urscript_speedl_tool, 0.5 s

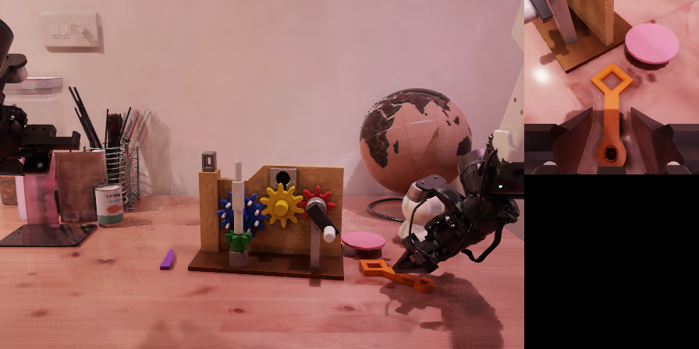R 231 319 708, -51 71 49, 69 0 72, 42. L -289 135 583, 1 58 82, -100 0 1, 28. Camera 350, 0 23 97, 100 0 0

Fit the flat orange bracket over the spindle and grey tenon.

speedl(in_tool([-0.015, 0.002, 0.028, 0.00, 0.00, 0.00]), a=5) # right
rq_move(130) # right
speedl(in_tool([0.000, 0.000, 0.000, -0.01, 0.00, -0.01]), a=5) # left
rq_move(169) # left
